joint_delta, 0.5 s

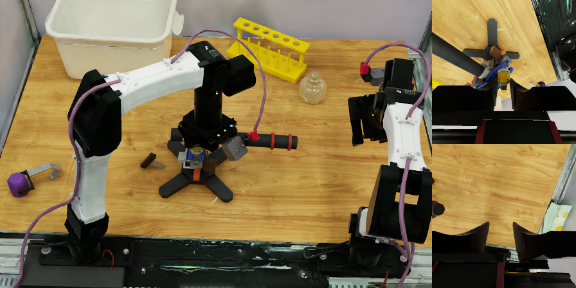R joints -10 59 50 -48 -11 -17, 239 -325 157, 56 9 -82, 17 -99 1, 55. L joints -55 103 97 -86 3 76, 201 68 173, -8 2 -100, -76 65 7, 27. Camera -668 0 1199, 64 2 -77, 3 -100 0

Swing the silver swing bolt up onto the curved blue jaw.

R500500500500500500501 L495442432514481891473
